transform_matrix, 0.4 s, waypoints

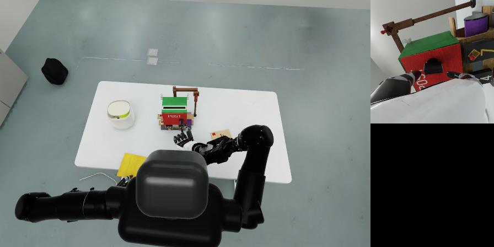R 424 -10 106, 98 22 1, -5 27 -96, 42, tips -25 130 203, -32 186 214, -39 127 163, -60 130 156, -82 134 150. L 188 251 -39, 86 -50 0, 0 1 -100, 24, tips 28 114 189, 30 175 200, 37 127 148, 58 132 141, 79 136 135. Camera -81 -48 1099, 47 2 -88, 4 -100 -1
right matrix: 0.217 -0.047 0.975 0.424 -0.938 0.265 0.222 -0.010 -0.269 -0.963 0.014 0.106; gripper: 0.042; thumb: -0.025 0.130 0.203; index: -0.032 0.186 0.214; middle: -0.039 0.127 0.163; ring: -0.060 0.130 0.156; little: -0.082 0.134 0.150
left matrix: -0.504 -0.001 0.864 0.188 -0.864 0.006 -0.504 0.251 -0.004 -1.000 -0.004 -0.039; gripper: 0.024; thumb: 0.028 0.114 0.189; index: 0.030 0.175 0.200; middle: 0.037 0.127 0.148; ring: 0.058 0.132 0.141; little: 0.079 0.136 0.135

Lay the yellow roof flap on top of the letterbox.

right matrix: 0.219 -0.046 0.975 0.424 -0.938 0.266 0.223 -0.010 -0.269 -0.963 0.015 0.106; gripper: 0.046; thumb: -0.025 0.131 0.203
left matrix: -0.506 -0.001 0.863 0.193 -0.863 0.002 -0.506 0.246 -0.001 -1.000 -0.002 -0.038; gripper: 0.023
